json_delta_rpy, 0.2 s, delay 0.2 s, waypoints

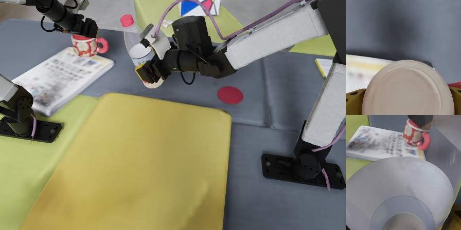R 187 59 174, 35 87 -35, 93 -29 21, 66. L 345 334 155, 63 -7 -77, -12 -99 -1, 76. Camera -353 -117 558, 66 12 -74, 18 -98 0

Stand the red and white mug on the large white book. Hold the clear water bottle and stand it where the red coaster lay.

{"right": {"position": {"x": 59.0, "y": -10.4, "z": -14.7}, "rotation": {"roll": -1.4, "pitch": -7.1, "yaw": -7.4}, "grip": 0.26}, "left": {"position": {"x": -0.3, "y": 15.6, "z": -36.2}, "rotation": {"roll": -0.9, "pitch": -4.6, "yaw": -4.0}, "grip": 0.38}}
